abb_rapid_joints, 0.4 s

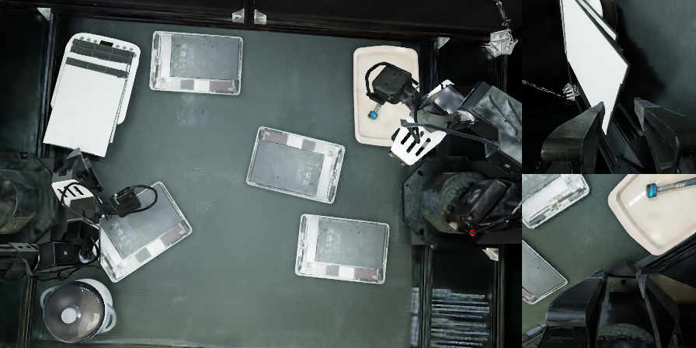R joints -41 -29 42 1 76 0, 125 -319 164, 0 -1 -100, 76 -65 0, 26. L joints -29 14 60 47 72 -77, 93 318 51, 87 13 -47, -47 -8 -88, 28. Camera 6 -12 840, 7 -6 -100, 0 -100 6
T_ROB_R: MoveAbsJ [-41.4,-28.6,42.0,0.9,75.9,-0.5], vmax, fine, tool0;
T_ROB_R: g_MoveTo 25.8;
T_ROB_L: MoveAbsJ [-28.5,13.9,60.1,47.4,71.7,-76.8], vmax, fine, tool0;
T_ROB_L: g_MoveTo 27.8;

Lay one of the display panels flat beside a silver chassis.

T_ROB_R: g_MoveTo 26.9;
T_ROB_L: MoveAbsJ [-26.2,14.1,61.2,49.3,70.4,-77.2], vmax, fine, tool0;
T_ROB_L: g_MoveTo 28.1;
